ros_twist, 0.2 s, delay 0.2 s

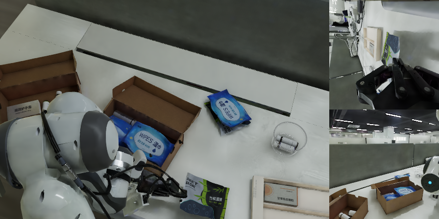R 358 -86 81, 20 -86 -47, -14 45 -88, 3. Camera -11 -160 1253, 47 17 -86, 34 -94 0

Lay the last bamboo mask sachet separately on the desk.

twist: {linear: {x: 0.000, y: 0.000, z: 0.000}, angular: {x: -0.02, y: -0.01, z: -0.02}}
gripper: {position: 0.000}
